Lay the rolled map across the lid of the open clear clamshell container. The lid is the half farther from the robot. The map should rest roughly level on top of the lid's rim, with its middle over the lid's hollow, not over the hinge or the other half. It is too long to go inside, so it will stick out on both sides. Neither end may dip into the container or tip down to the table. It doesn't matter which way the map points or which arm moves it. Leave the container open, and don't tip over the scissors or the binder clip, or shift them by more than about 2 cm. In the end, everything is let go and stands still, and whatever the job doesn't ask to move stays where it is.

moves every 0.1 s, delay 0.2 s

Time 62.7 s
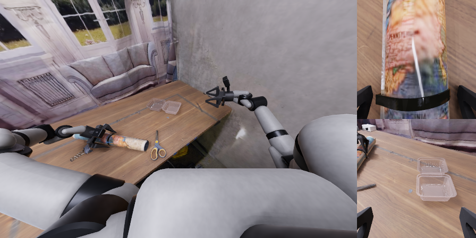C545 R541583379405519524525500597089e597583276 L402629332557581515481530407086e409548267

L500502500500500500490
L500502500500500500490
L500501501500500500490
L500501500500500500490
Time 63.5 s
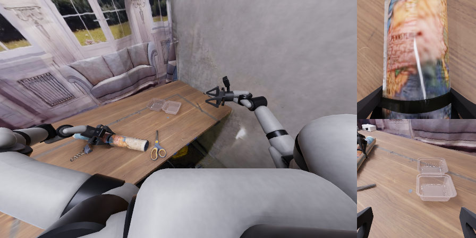C545 R541583379405519524525500597089e597583276 L402629332557581514481530407060e409548267

L500502499500500500495
L500502499500500500495
L500501500500500500505
hold
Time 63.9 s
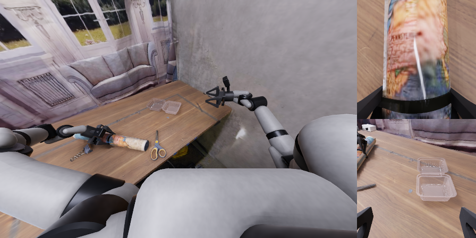C545 R541583379405519524525500597089e597583276 L402629333557581515481531407059e409548267

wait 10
L502488505
L504474509500498500500
L513465524501494501500
L523463537503490500500
L527470538504489500500
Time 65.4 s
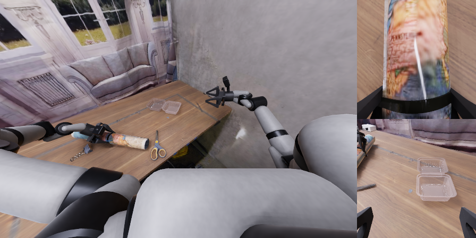C545 R541583379405519524525500597089e597583276 L404624334557581514484528405059e408542266

L525478534503489500500
L523486528501490501500
L524490526500488500500
L525491526501487500500
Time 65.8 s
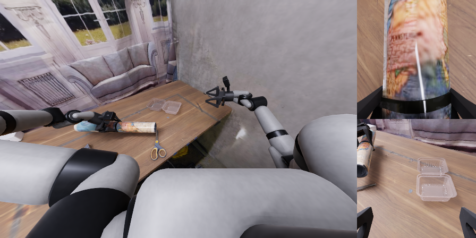C545 R541583379405519524525500597089e597583276 L414615347553581525499530405059e409529266

L523492524501489500500
L523494523500488500500
L525495526501487501500
L522496521501490501500e502499504
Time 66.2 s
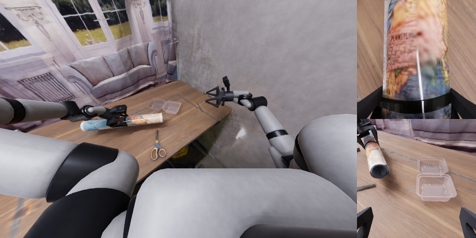C545 R541583379405519524525500597089e597583276 L423612356548581534517530406059e411523269

L522497520500489500500e502503504
L524499523500485499500
L522501517500489499500
L520503516500490500500
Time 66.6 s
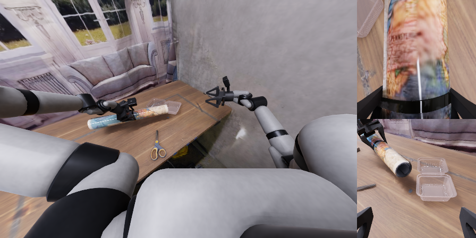C545 R541583379405519524525500597089e597583276 L432609367540581543534531411059e413521272

L523503521499486500500
L523502518499490501500
L522504517499490501500
L523504521500487500500
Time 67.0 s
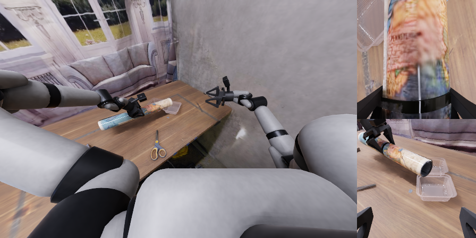C545 R541583379405519524525500597089e597583277 L441609375532580550549531418059e417521278

L523504519500489501500
L521505519499490501500
L523503523500489501500
L527503524500489501500
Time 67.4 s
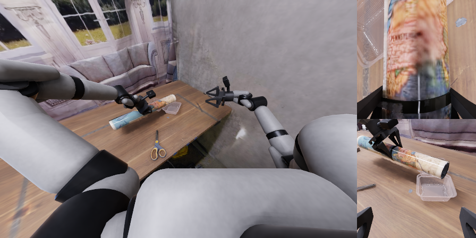C545 R541583379405519524525500597089e597583276 L450610383524581554562530428059e424521287

L526505523499490501500
L524506522500491501500
L522505519500493501500
L518505514500495501500
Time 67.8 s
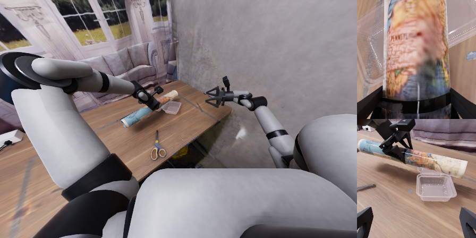C545 R541583379405519524525500597089e597583276 L460610393514581557573530439059e434523296

L513503512500497501500e511514509
L512502511e508515506
L510503509500498500500
L507504506
